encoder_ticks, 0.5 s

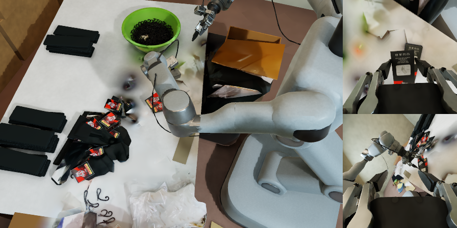R joints 20 35 -89 59 100 -27 -80, 506 -199 292, 0 97 -25, 51 -22 -83, 82. L joints -12 -71 69 -61 -15 7 60, 537 -3 82, -5 -30 -95, -89 45 -10, 63. Camera 151 695 1192, 24 -45 -86, -87 -49 1
2274,2445,1039,2721,3189,1743,1138,82,1914,1238,2838,1353,1875,2131,2729,63

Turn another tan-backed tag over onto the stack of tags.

2290,2451,1006,2720,3208,1754,1135,82,1897,1156,2875,1409,1962,2094,2795,58
